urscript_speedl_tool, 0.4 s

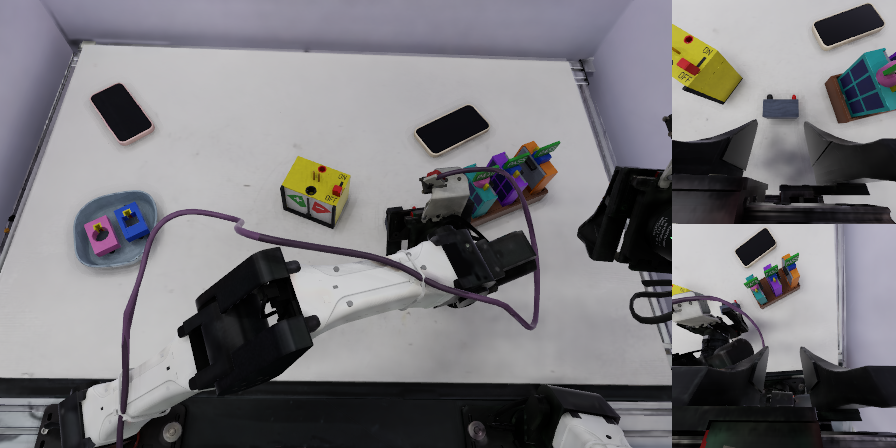R 339 445 215, 6 70 71, 100 -1 -8, 52. L 150 642 306, -16 50 85, 99 3 16, 77. Camera 698, 3 90 44, 100 -3 0

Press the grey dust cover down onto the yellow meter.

speedl(in_tool([0.000, 0.000, 0.000, 0.00, 0.00, 0.00]), a=5) # right
rq_move(116) # right
speedl(in_tool([-0.026, -0.007, 0.042, 0.01, -0.01, 0.02]), a=5) # left
rq_move(48) # left
